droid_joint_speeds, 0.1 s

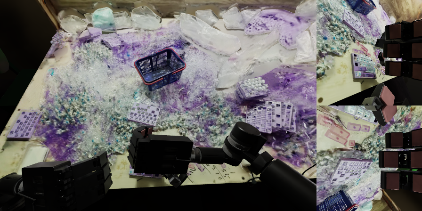R joints 124 -91 -134 -41 -40 -69 17, 346 45 99, -31 73 -62, 70 61 37, 18, tips -21 93 158, -32 119 148, -40 128 115, -38 147 90. L joints 74 75 121 43 -141 -101 -23, 238 158 150, -54 -73 -42, -64 68 -35, 31, tips -19 -100 155, -32 -131 149, -39 -149 123, -38 -168 97. Camera 215 1 619, 53 -3 -85, -3 -100 2

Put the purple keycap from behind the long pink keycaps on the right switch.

[0.56, 0.07, -0.68, -0.01, -0.56, -0.74, 0.62, 0.85, 0.000, 0.000, 0.000, 0.000, 0.000, 0.000, 0.000, 0.000, 0.000, 0.000, 0.000, 0.000, 0.00, 0.00, 0.00, 0.00, 0.00, 0.00, 0.00, 0.75, 0.000, 0.000, 0.000, 0.000, 0.000, 0.000, 0.000, 0.000, 0.000, 0.000, 0.000, 0.000]
